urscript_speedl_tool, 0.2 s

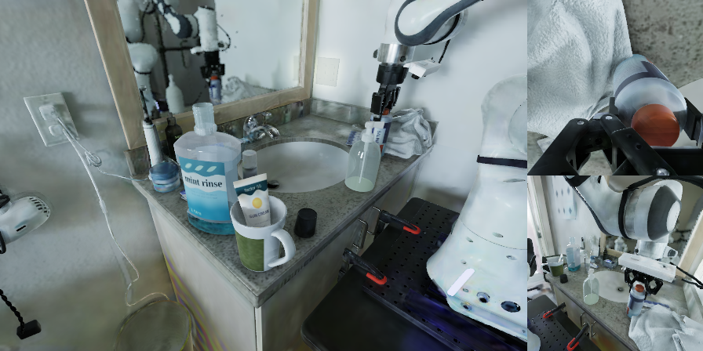R 364 259 784, 0 100 0, -71 0 -70, 58. Camera 379, -1 50 87, 100 1 0

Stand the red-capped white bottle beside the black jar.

speedl(in_tool([-0.003, 0.000, -0.062, 0.00, 0.00, 0.00]), a=5)
rq_move(205)
